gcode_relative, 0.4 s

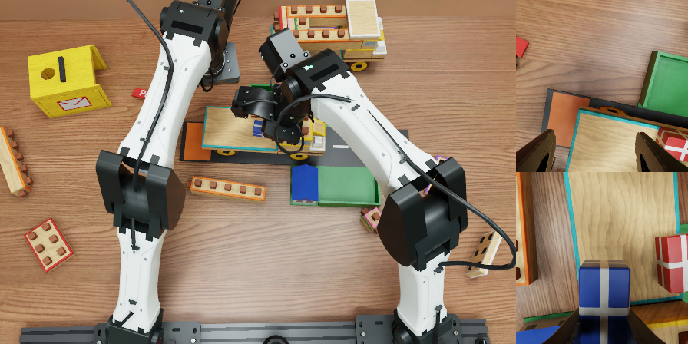R 385 2 136, 9 27 -96, 98 -21 3, 25. L 482 117 172, 27 3 -96, 13 -99 0, 54. Camera 18 44 908, 34 -2 -94, -3 -100 1

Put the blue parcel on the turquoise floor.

T1 G91 G1 X3.3 Y2.3 Z-11.6 A-0.1 B0.3 C2.4 S11.5
T2 G91 G1 X0.0 Y0.0 Z0.0 A0.0 B0.0 C0.0 S53.0
